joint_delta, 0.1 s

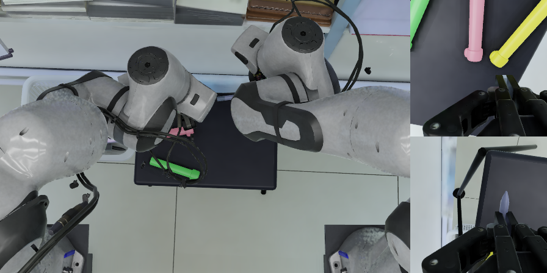R joints 49 -2 -14 -153 20 154 -79, 349 -101 -168, -3 17 -98, -100 -9 1, 8. L joints -51 4 5 -151 -19 163 47, 325 33 -190, 4 -17 -98, 97 24 0, 8. Camera -3 -18 1145, 19 1 -98, 0 -100 -1

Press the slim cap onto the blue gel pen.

R509514506513527505473492 L518500495506459490596492
